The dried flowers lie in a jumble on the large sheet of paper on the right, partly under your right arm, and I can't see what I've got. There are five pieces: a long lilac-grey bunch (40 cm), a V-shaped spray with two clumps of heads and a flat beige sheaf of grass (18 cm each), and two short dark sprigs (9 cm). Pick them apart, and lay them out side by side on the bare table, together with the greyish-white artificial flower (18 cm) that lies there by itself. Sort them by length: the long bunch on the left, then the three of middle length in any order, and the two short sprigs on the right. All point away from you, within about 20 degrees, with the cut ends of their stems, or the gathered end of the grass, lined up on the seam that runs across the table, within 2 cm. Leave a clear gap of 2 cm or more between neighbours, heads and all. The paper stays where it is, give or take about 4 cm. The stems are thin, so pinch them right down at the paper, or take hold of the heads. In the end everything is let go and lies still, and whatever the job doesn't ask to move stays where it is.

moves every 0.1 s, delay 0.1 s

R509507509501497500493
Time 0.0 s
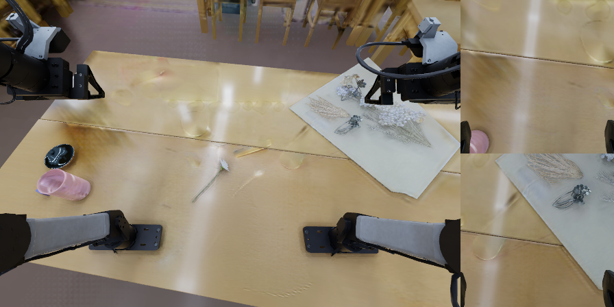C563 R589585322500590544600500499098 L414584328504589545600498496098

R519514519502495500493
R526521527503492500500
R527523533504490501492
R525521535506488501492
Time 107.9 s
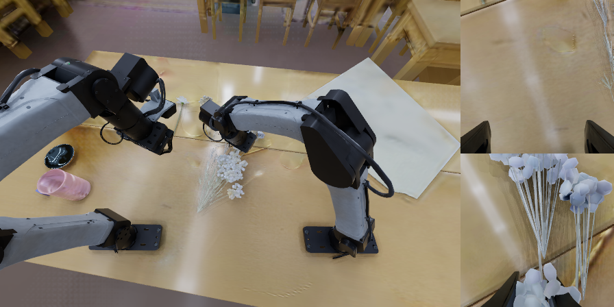C563 R513653336528590534579499438020 L450618313508599515589500455069

R512518498501501491490
R513518498501501491490
R511516498501500492490
R507509499501500494490
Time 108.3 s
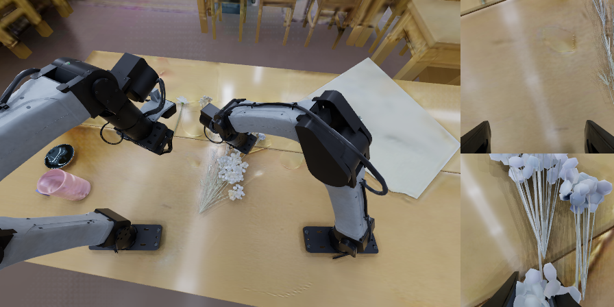C563 R514656335532589533578495438020 L450618313508599515589500455069

R502501502502500497490
R500498502
R500498502
hold
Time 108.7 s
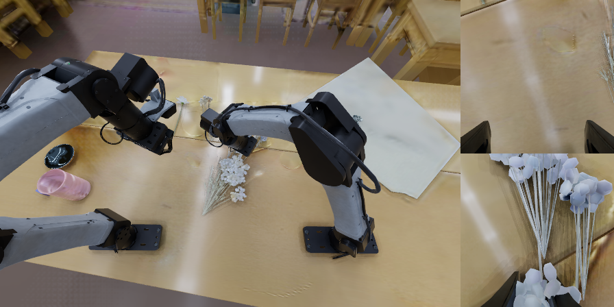C563 R516658335535587535578493438020 L450618313508599515589500455069

hold
hold
R499499500500500501540
R499499500500500501540
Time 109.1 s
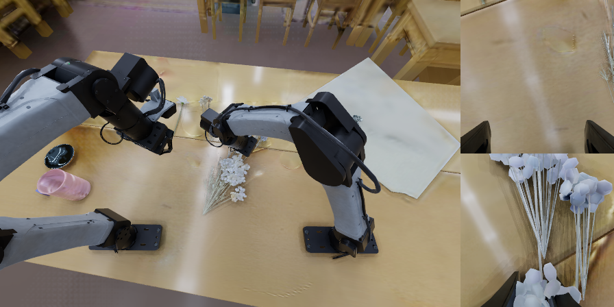C563 R516658335535587535578493438028 L450618313508599515589500455069

R499499500500500501535
R499499500499500501506
hold
hold
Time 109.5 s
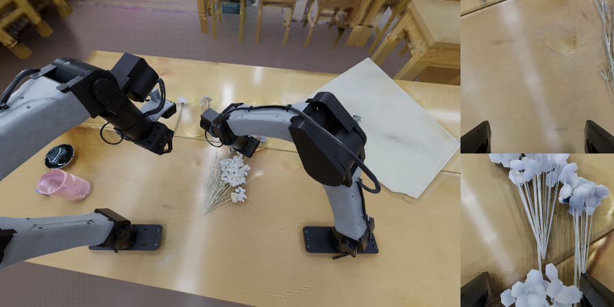C563 R516658336536587535578493438063 L450618313508599515589500455069

hold
hold
hold
hold
hold
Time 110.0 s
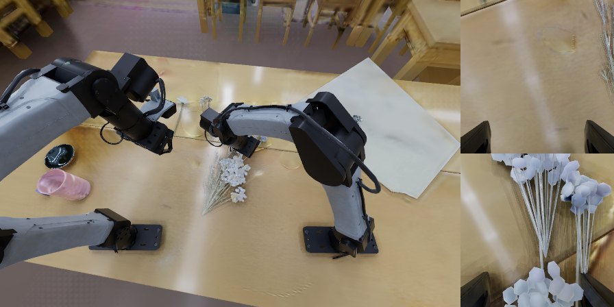C563 R515658336535587535578494438063 L450618313508599515589500455069

hold
hold
R500485500
R500470500
R500463500
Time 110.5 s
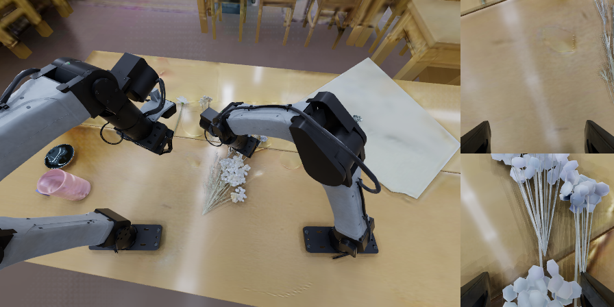C563 R515656336535587534578493438063 L450618313508599515589500455069

R503455499
R505448498
R506449498
R518456500500502502500
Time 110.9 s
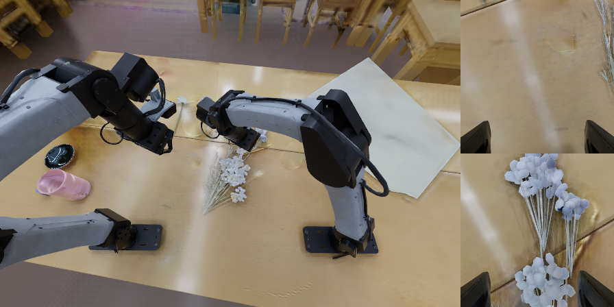C563 R514644336535587534578493438063 L450618313508599515589500455069

R533464501498504502500
R542471502497505503500
R548479503496506503500 L512504495499498500500
R548486502495505503500 L523508490499497500500
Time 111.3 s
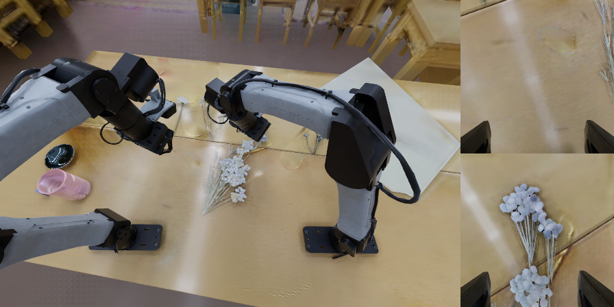C563 R525635338534589531574495433063 L451618313508599515589500455069

R546491502495504504500 L532512486498495500500
R533494501497503503500 L524511490499494500500
R532494502498502504505 L522513491498491501500
R532494504499503505505 L524515489498490502500
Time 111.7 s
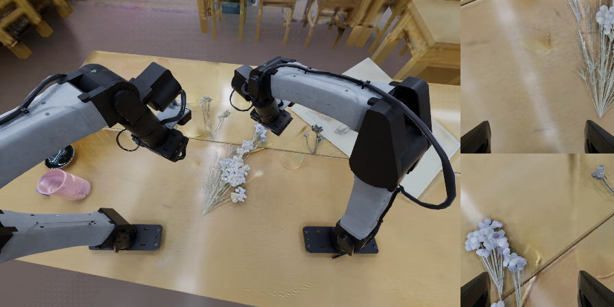C563 R538633340534591524569493428065 L461619308508599513589499455069

R539494504498504506500 L530517486498490502500
R532494505499503505500 L523513490499491501500
R532494505500503506500 L522512492500490501505
R532496505499503506500 L524511492500490501505
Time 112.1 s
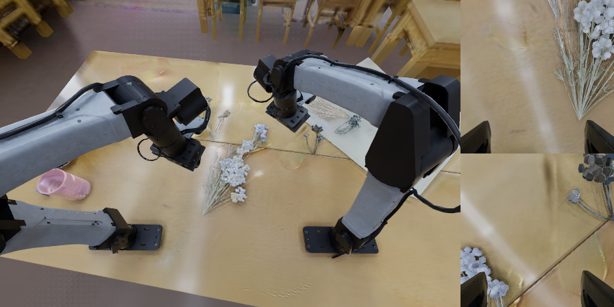C563 R550632341532593519565493424067 L470623303506599510591499458071

R537497505499504507500 L531513489500491501500
R531496505500503506500 L525509492500492500500
R531496504500503506500 L525507494501491500500
R532496505500503506500 L527507493501491500500
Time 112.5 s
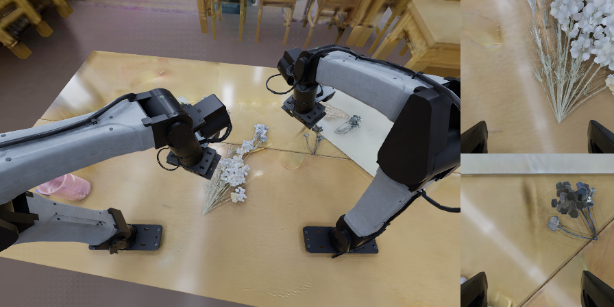C563 R562632343528595514560494420067 L478627298504600508592500462074

R537496506499503506500 L534510490500492500500
R531496505500503505500 L526510492500493500500
R530496506501502505506 L524510493500491500500
R530496507501502506506 L526510491500491500500
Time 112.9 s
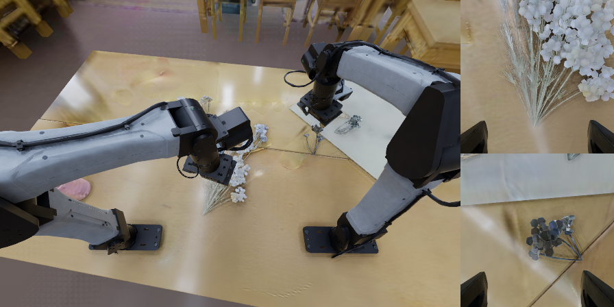C563 R574633344525596509555493417070 L488630295503600508594500465074

R536496509501503507500 L532512488499491501500
R530495510502503505500 L525511491500493501500
R530497511501503505500 L523512491499492501500
R530501510500502505500 L525512491499492500500
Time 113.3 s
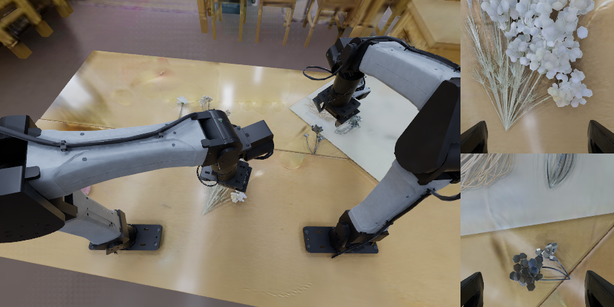C563 R585631346520598508550496413073 L498633290502600507595500469074

R536505510498503506500 L531514488499492501500
R531506507498503505500 L524513489499493501500
R530506507498503505500 L512510494499494501500
R530506507499502506500 L501504499499495501500
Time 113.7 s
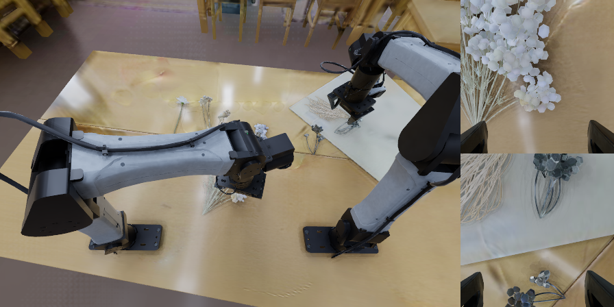C563 R597632348516599505544497410073 L506637287502600506596500473074

R534506509499503506500 L498502501500496501500
R530506507499503505500 L498502501
R526506506499502505500 L497502501
R519506505499501504500 L497502501
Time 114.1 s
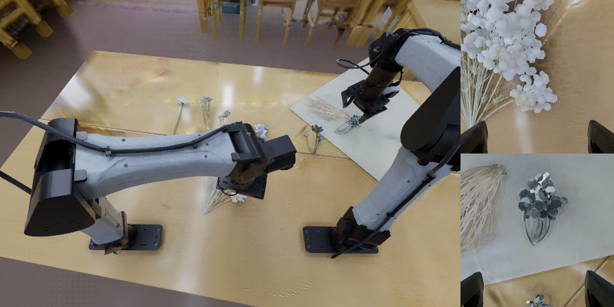C563 R607633350512599503540498408073 L506636287502600506597499475074

R516506505499500504500 L497502501
R515505505500501504500 L497502501
R514505503499501503500 L498502501
R512505503 L498502500
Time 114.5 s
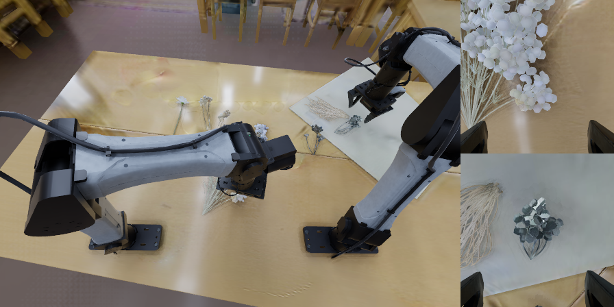C563 R613634351509600502538498408073 L506636287502600506597499476074

R509504503500500503500 L498502500
R508505503 L498501500
R509504503500501503500
R510505503
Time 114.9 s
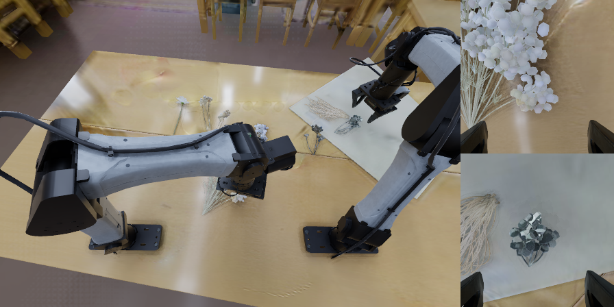C563 R616635351507600501537499407073 L506637287501600506597500476074

R507504503
R504504502
R501503502
R501503502
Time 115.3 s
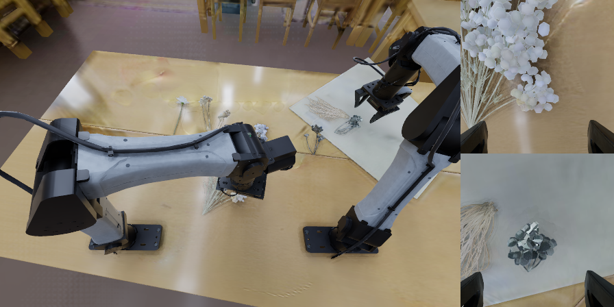C563 R617635352506600501537499407073 L506637287501600506597500476074

R501503502
R501503502
R501503502
R501502502
R501501502
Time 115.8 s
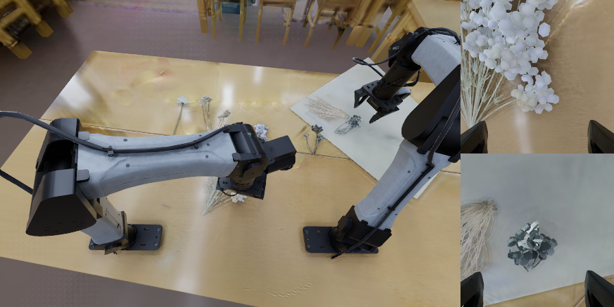C563 R617636352505600501537499407073 L506637287501600506597500476074

R501500502
R501500502
hold
hold
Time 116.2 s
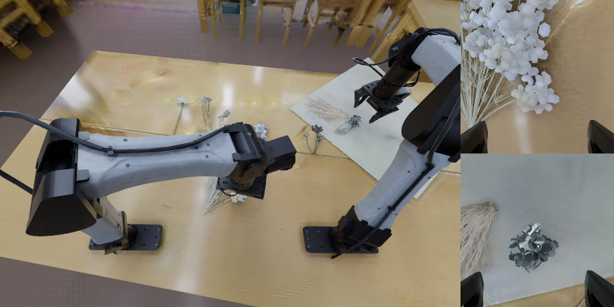C563 R617636352505600501537499407073 L506637287501600506597500476074

hold
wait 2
L499515499500501500493
L499528498500501500493
L500527499500500499495
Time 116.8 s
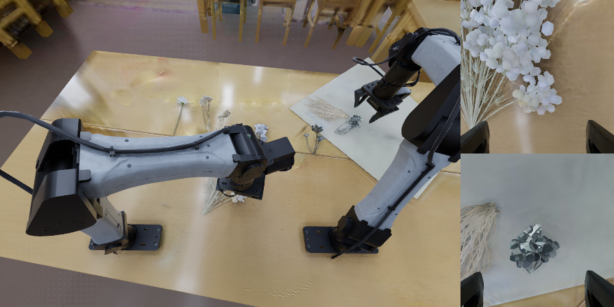C563 R617636352506600502537499407073 L504641286499600505597502476067

L506525501
L510523503501500495500
L509523503501500496500
L509522502500500497500
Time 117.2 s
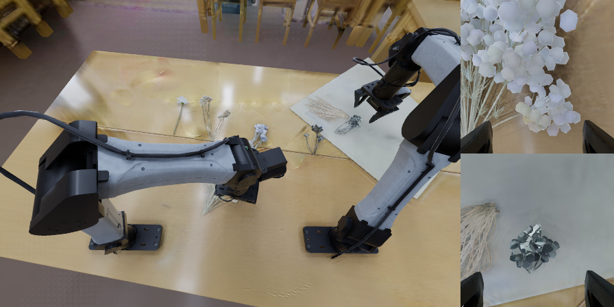C563 R617636352506600502537499407073 L503649286499600505597503476066

L510518502501501497500
L509515502501501497500
L507512502
L507510502
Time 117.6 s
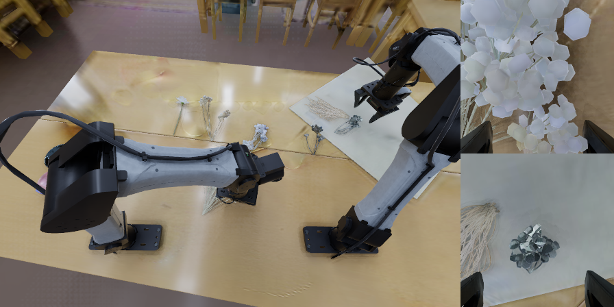C563 R617636352506600502537499407073 L504653286499600506597502476066

L506510502
L505510502
L504511502
L504510502
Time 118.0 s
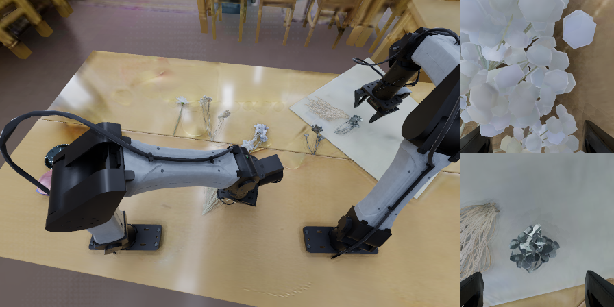C563 R617636352505600502537499407073 L504656286500600506597501476066

L504507502
L504504501
L504502501
L504502501
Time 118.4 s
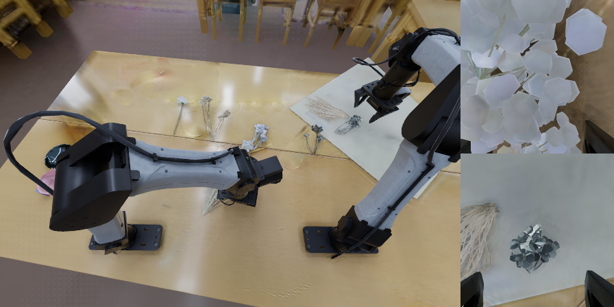C563 R617636352505600502537499407073 L504657286500600506597501476066

L503502501
L502502500
hold
hold
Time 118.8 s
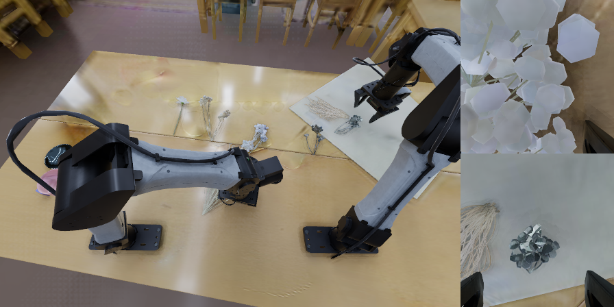C563 R617636352505600502537499407073 L505658286501600506597501476066

hold
hold
L500499500500499500460
L500499500500499500460
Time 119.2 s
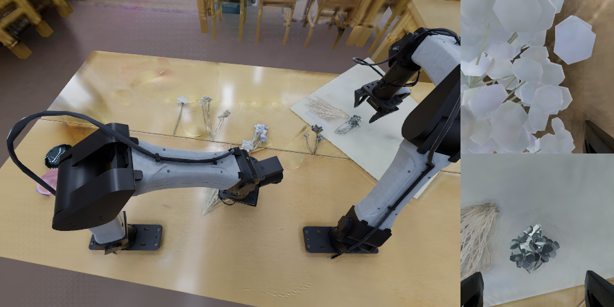C563 R617636352505600502537499407073 L505658286501600506597500476057

L500499500500500500460
L500499500500500500467
L500499500500500500467
L500499500499500500467
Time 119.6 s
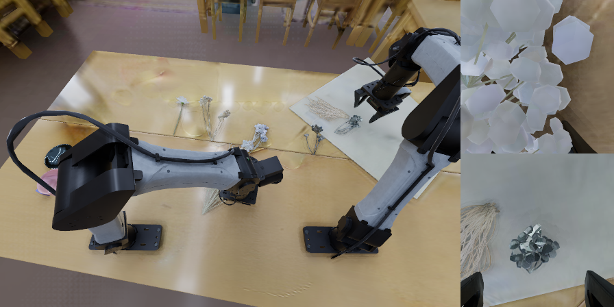C563 R617636352505600502537499407073 L505658286501600506597500476034

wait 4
L501491499
L501483500
L501469501
L501458501
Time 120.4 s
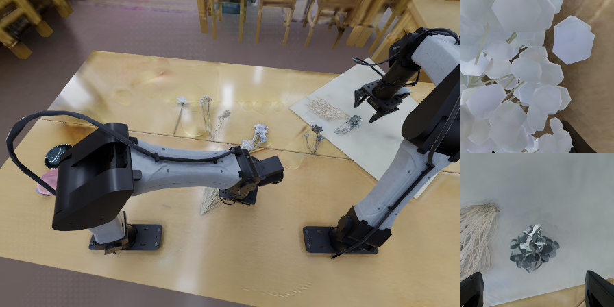C563 R617636352505600502537499407073 L505656286499600506597502475034

L499449502
L496442503
L494440503
L492441502
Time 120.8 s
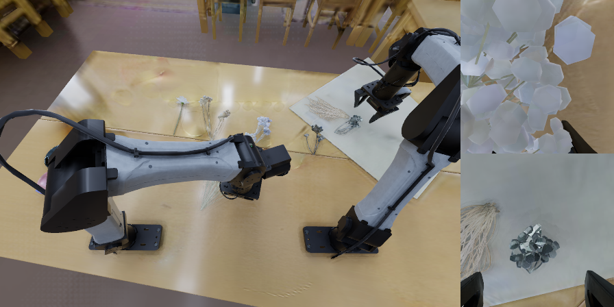C563 R617636352505600502537499407073 L506642288500600506597501475034

L492458500
L492474498
L492487497
L495490498
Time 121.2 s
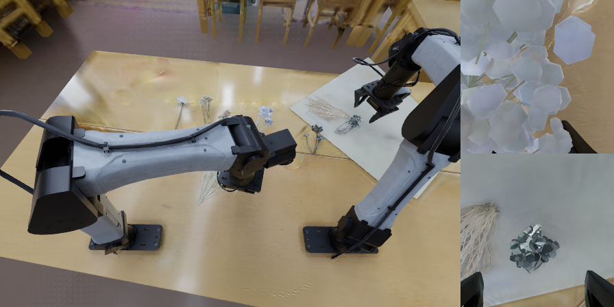C563 R617636352505600502537499407073 L505634288500600506597502475034

L498490499
L500490500501499497490
L501492501501499497490
L501495501
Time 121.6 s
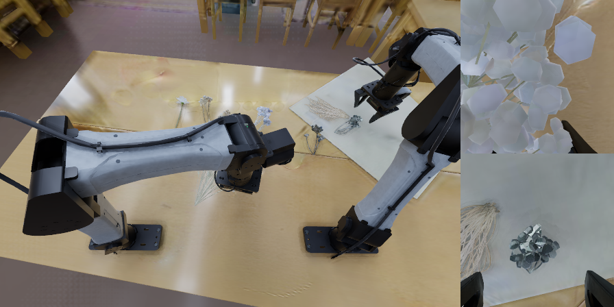C563 R617636352505600502537499407073 L504632288500600505597502475034

hold
hold
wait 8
L491499511500498499490
L481497521500497499490
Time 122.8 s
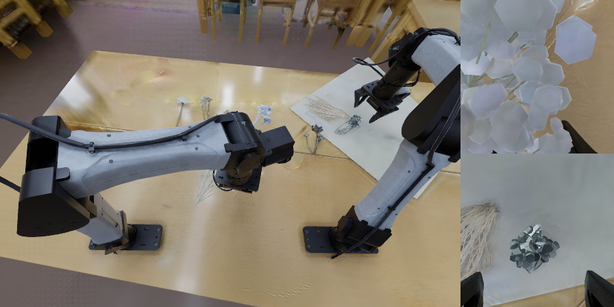C563 R617636352505600502537499407073 L504631288501600506597501476034

L471495530500496500490
L474497522
L473499520500499501490
L470501520499500502490
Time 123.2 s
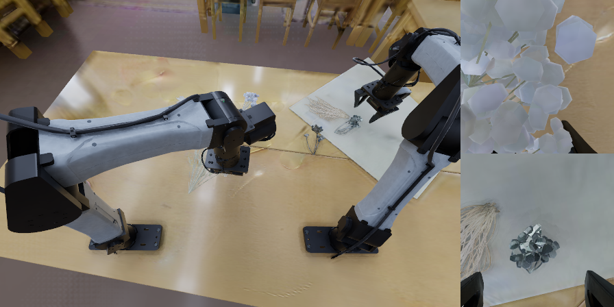C563 R617636352505600502537499407073 L497629299503600507599498484034

L465501524499499503490
L472500520
L472501518499500502490
L470502518499501502490
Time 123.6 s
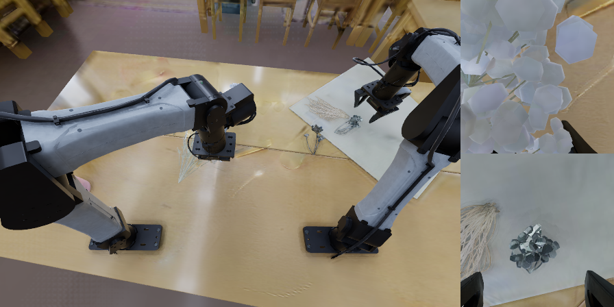C563 R617636352505600502537499407073 L489628308503600507599498489034

L465502523498500502490
L471502519
L473503518499501502490
L473503518498501502490
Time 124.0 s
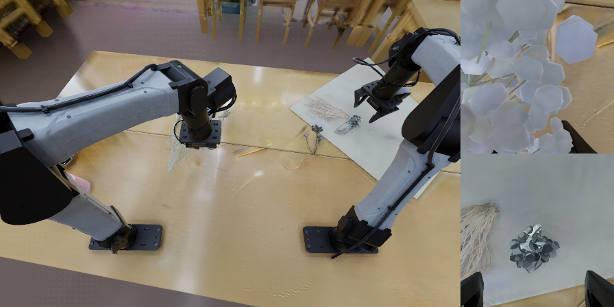C563 R617636352505600502537499407073 L480627316502600507600498494034

L469502523498500502490
L474502519
L475502520499500501490
L477503523499501501490
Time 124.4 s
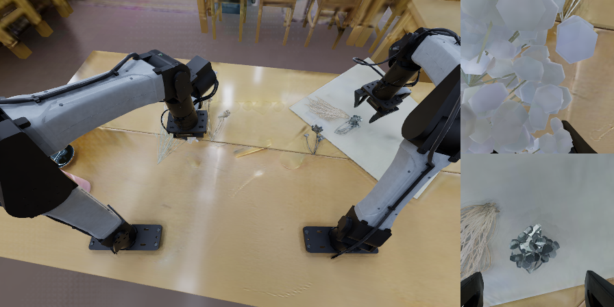C563 R617636352505600502537499407073 L471627324501600507600499499034

L473503528499500501490
L478504524
L479507523498500502490
L478508523497500502490
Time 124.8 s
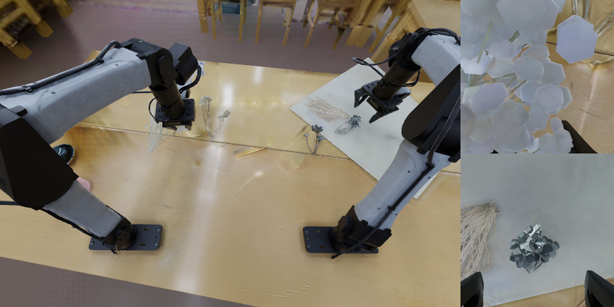C563 R617636352505600502537499407073 L463626333501600509600498503034

L474508528497499501490
L477508523497500501490
L477508522497500501490
L477508523497500501490
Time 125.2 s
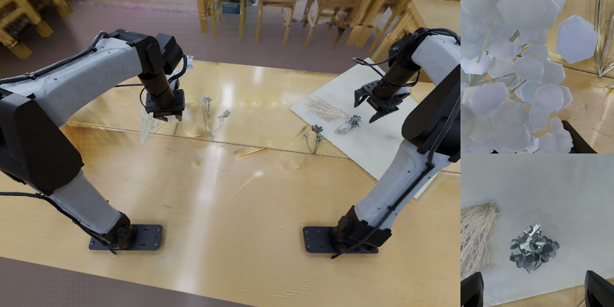C563 R617636352505600502537499407073 L454626342501600509600499508034

L474508528497499501490
L478509522497500501490
L478511522497500501490
L477513522496500501490
